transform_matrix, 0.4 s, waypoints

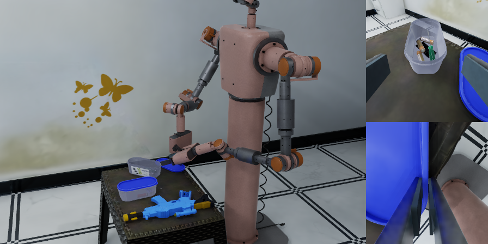R 304 -122 18, 0 0 -100, -88 -48 0, 6. L 410 -13 99, 64 -63 -45, -71 -71 -1, 78. Camera 934 1684 941, -32 -88 -34, -94 34 0
right matrix: 0.479 -0.878 0.002 0.304 -0.878 -0.479 -0.003 -0.122 0.003 -0.001 -1.000 0.018; gripper: 0.006
left matrix: 0.313 -0.705 0.636 0.410 -0.319 -0.709 -0.629 -0.013 0.895 -0.006 -0.447 0.099; gripper: 0.078

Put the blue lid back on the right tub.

right matrix: 0.479 -0.878 0.002 0.303 -0.878 -0.479 -0.003 -0.122 0.003 0.000 -1.000 0.040; gripper: 0.000
